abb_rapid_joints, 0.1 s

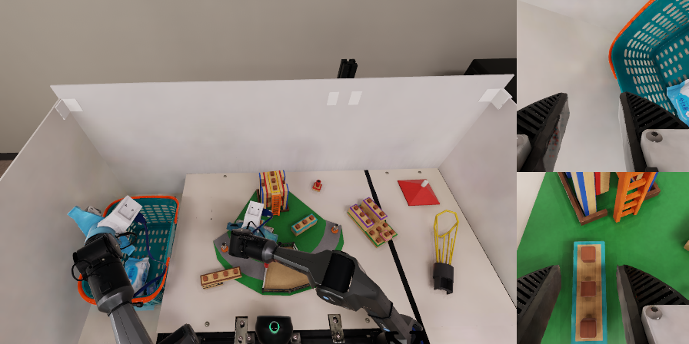R joints 61 131 -106 -41 67 95, 357 78 52, 59 -18 -79, -29 -96 0, 49. L joints 34 59 -60 0 43 72, 267 476 282, 64 46 -61, -29 -60 -75, 43. Camera -80 70 905, 63 0 -78, -2 -100 -1
T_ROB_R: MoveAbsJ [60.6,131.4,-106.3,-40.6,67.5,95.2], vmax, fine, tool0;
T_ROB_R: g_MoveTo 48.7;
T_ROB_L: MoveAbsJ [34.4,59.2,-60.2,-0.1,42.9,71.5], vmax, fine, tool0;
T_ROB_L: g_MoveTo 42.8;

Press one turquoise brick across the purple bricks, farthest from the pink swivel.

T_ROB_R: MoveAbsJ [60.7,132.7,-105.1,-41.3,65.8,96.5], vmax, fine, tool0;
T_ROB_R: g_MoveTo 49.4;
T_ROB_L: g_MoveTo 43.3;
